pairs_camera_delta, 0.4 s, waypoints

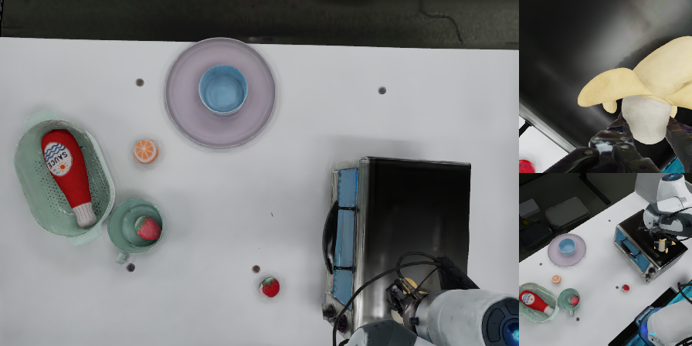R 264 260 807, 5 26 96, 66 72 -23, 29. Camera 1061, 3 -5 -100

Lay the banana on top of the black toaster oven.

position x=+0 y=+0 z=+4 rotation rx=+0.0 ry=+0.1 rz=+0.1 grip=-29
